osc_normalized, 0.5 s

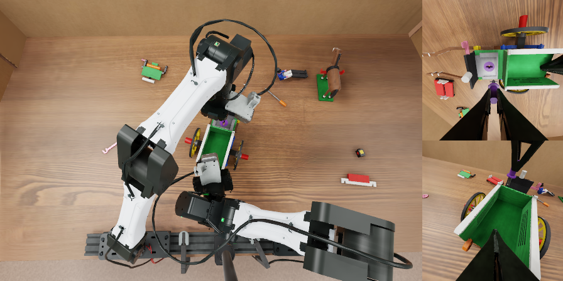R 230 25 99, 90 5 -44, 12 -98 14, 0. L 355 5 161, -3 0 -100, -95 32 3, 12. Camera 59 26 791, 32 0 -95, -2 -100 0

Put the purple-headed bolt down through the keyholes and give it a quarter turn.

[0.000, 0.000, 0.000, -0.008, 0.000, 0.000, 1.00, -0.030, -0.075, -0.055, 0.006, 0.005, -0.002, 1.00]
